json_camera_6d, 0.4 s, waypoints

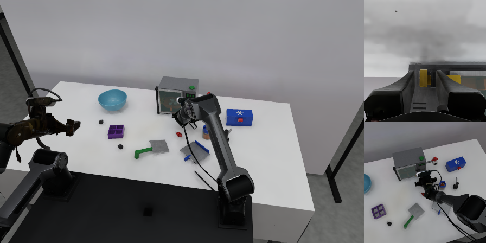R 33 -26 1338, 15 -5 99, -98 -11 14, 27. L -407 0 914, 23 -14 96, -96 -17 21, 99. Camera 888, 0 -76 -65
{"right": {"position": [0.033, -0.026, 1.338], "rotation": [-0.098, 0.993, 0.065, -0.984, -0.106, 0.140], "gripper": 0.027}, "left": {"position": [-0.407, 0.000, 0.914], "rotation": [-0.133, 0.976, 0.174, -0.963, -0.169, 0.210], "gripper": 0.099}}

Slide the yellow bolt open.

{"right": {"position": [0.035, -0.025, 1.342], "rotation": [-0.111, 0.992, 0.053, -0.985, -0.117, 0.129], "gripper": 0.027}, "left": {"position": [-0.407, 0.000, 0.914], "rotation": [-0.133, 0.976, 0.174, -0.963, -0.169, 0.210], "gripper": 0.099}}
